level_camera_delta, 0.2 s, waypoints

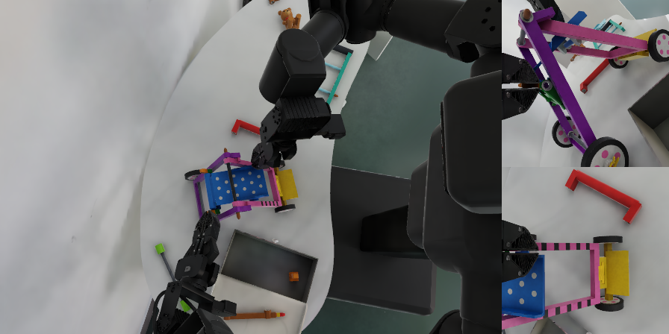R 18 770 197, -29 95 -8, 19 -3 -98, 4. L -96 782 70, 13 44 89, -80 57 -16, 8. Camera 963, 0 97 24, 100 0 0

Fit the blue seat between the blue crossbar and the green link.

R498501500502500493496 L502501500500500500492
